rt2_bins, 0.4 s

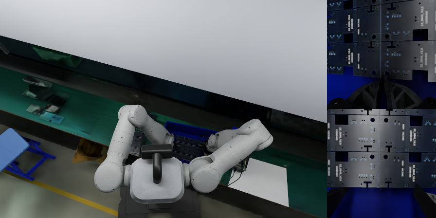R 223 -314 34, 5 18 -98, 96 -28 0, 82. L 279 -114 34, 20 -26 -94, -93 26 -27, 5. Camera -125 -15 1321, 48 -2 -88, -3 -100 1

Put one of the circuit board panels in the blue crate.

0 128 128 124 128 128 130 0 127 128 124 127 128 131 244
